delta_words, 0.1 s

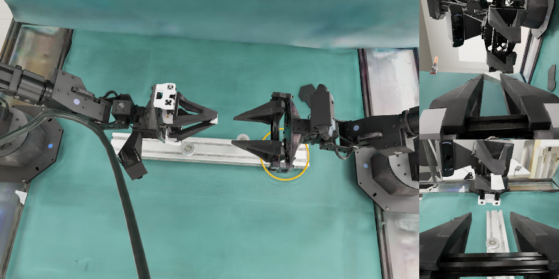R 60 559 224, -100 3 8, 8 -1 100, 44. L 6 531 236, 100 -2 -6, 1 99 -10, 18. Camera 778, 1 94 34, 100 -1 0

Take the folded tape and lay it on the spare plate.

R left 1 up 6 away 1 tipleft 1 close 1 L right 2 down 10 near 4 cw 1 tipleft 1 close 18
